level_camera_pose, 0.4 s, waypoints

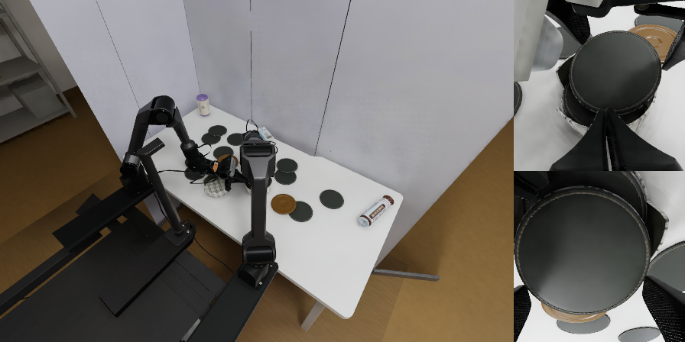R 38 830 686, 25 95 -18, 52 2 85, 97. L -51 842 709, 87 50 -2, -2 0 -100, 0. Camera 890, 0 74 67, 100 0 0
R509707422525595482552502585097 L487711427587550498498500400000

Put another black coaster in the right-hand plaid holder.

R506708424526595482552502585080 L487711427586551498498499400000
